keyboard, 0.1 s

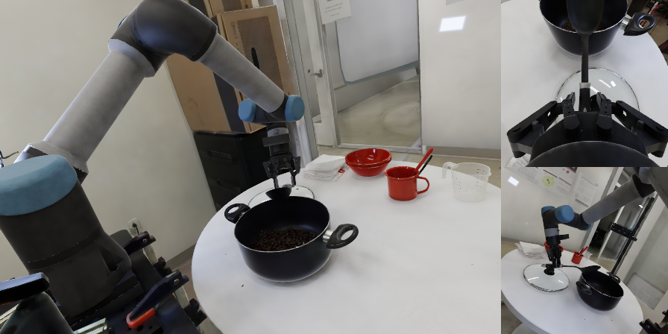R 29 385 845, -9 86 -50, -99 -1 16, 47. Camera 467, -8 33 94, 97 24 0

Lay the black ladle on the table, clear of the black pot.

> x10
